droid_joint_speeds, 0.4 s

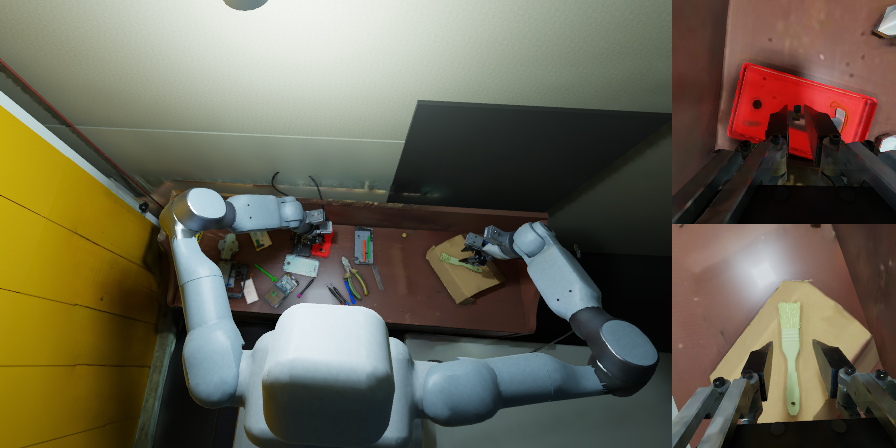R joints 38 11 -99 87 34 -8 -54, 407 -419 125, 10 33 -94, 96 -30 0, 38. L joints -29 -67 114 -81 -73 13 19, 472 64 15, 4 -34 -94, -99 -13 0, 15. Camera 35 -7 1331, 36 2 -93, 6 -100 0

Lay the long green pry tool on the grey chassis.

[0.00, 0.00, 0.00, 0.00, 0.00, 0.00, 0.00, 0.62, -0.15, 0.06, -0.01, -0.14, -0.02, 0.07, 0.03, 0.86]
